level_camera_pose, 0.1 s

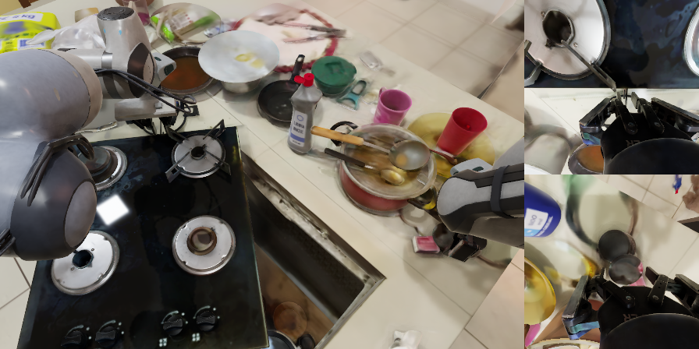R 432 729 305, 0 100 0, -39 0 -92, 88. L -282 710 615, 0 100 0, -99 0 -16, 30. Camera 748, 0 84 55, 100 0 0
R608682326500600500461500408088 L430678404500600500401500484030

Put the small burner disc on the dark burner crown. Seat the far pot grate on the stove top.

L429678404500600500402500483030
